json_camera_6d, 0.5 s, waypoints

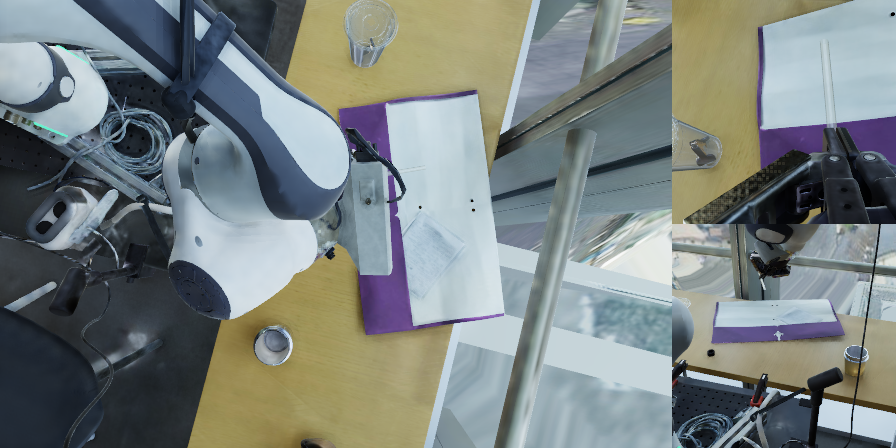R 57 -68 635, 53 -38 76, 10 92 39, 4. Camera 867, 0 -4 -100
{"arm": {"position": [0.057, -0.068, 0.635], "rotation": [0.843, 0.126, -0.522, 0.102, 0.917, 0.385], "gripper": 0.004}}

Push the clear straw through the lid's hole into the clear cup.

{"arm": {"position": [0.066, -0.220, 0.624], "rotation": [0.926, -0.351, -0.142, 0.371, 0.772, 0.515], "gripper": 0.000}}
